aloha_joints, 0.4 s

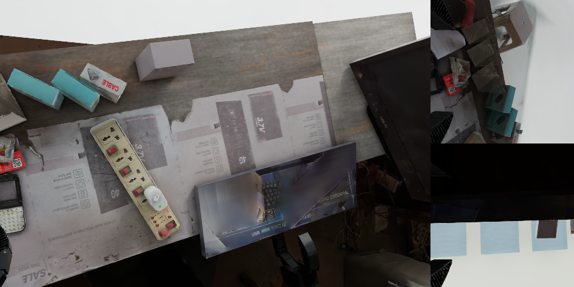R joints 36 -25 45 -59 43 17 -90, 44 -268 21, 100 0 -3, 3 -3 100, 105. L joints 56 14 27 -134 15 21 -25, 267 348 152, 79 -19 -58, -25 -97 -2, 105. Camera 332 126 732, -6 -33 -94, -20 -92 33
[0.973, 0.238, 0.472, -2.334, 0.254, 0.367, -0.436, 1.00, 0.634, -0.439, 0.790, -1.034, 0.749, 0.298, -1.563, 1.00]

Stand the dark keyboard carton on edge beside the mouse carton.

[0.973, 0.238, 0.472, -2.334, 0.254, 0.367, -0.436, 1.00, 0.615, -0.410, 0.731, -1.003, 0.808, 0.285, -1.545, 1.00]
